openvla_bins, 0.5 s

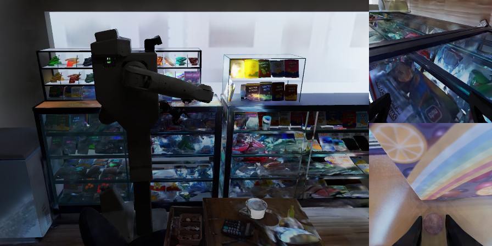R 17 -167 2285, -7 49 87, 100 8 3, 26. L 0 -17 2203, 75 58 33, -65 74 18, 89. Camera 640, 0 -94 -34

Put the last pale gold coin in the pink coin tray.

127 115 117 129 127 128 51 128 128 128 128 128 128 252
